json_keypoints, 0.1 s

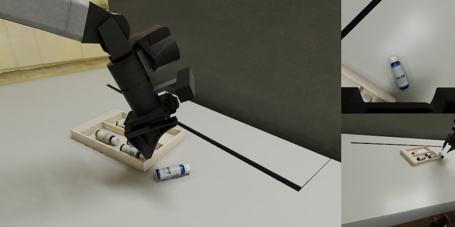R 528 -140 75, 32 -21 -92, -70 -71 -8, 38. Camera 308 -485 349, 57 70 -43, 77 -64 -1
{"arm": {"points": [489.3, -115.1, 185.5, 548.4, -119.9, 77.3, 508.1, -161.1, 72.5]}}

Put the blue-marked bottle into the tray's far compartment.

{"arm": {"points": [485.8, -143.6, 203.2, 555.8, -127.6, 102.9, 524.7, -174.6, 90.2]}}
